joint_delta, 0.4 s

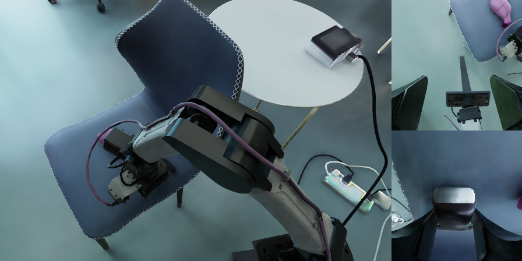R joints 51 142 83 -27 0 -73, 283 13 461, 4 5 -100, 83 56 6, 48. L joints 12 87 109 -86 6 10, 280 332 899, 45 -1 -89, 0 -100 1, 87. Camera 31 -6 1162, 47 -16 -87, -19 -98 8

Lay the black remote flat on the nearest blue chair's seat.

R499503502501500499531
